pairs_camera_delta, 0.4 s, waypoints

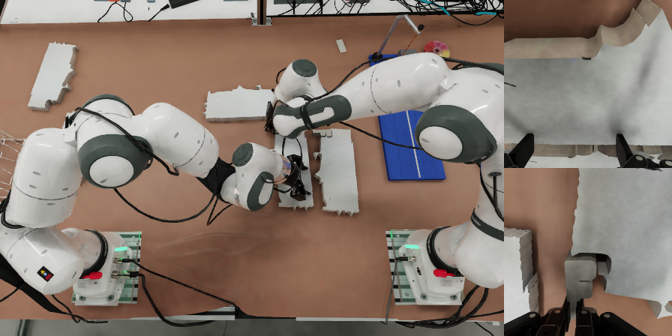R 60 -151 1133, -22 34 91, 12 94 -32, 10. L 193 47 1054, 61 24 76, -4 -94 33, 88. Camera 1047, -2 -33 -94

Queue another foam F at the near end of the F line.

R: position x=+26 y=-19 z=-66 rotation rx=+0.7 ry=+0.5 rz=-4.3 grip=-9 | L: position x=-2 y=+4 z=+7 rotation rx=+0.1 ry=-0.2 rz=+0.3
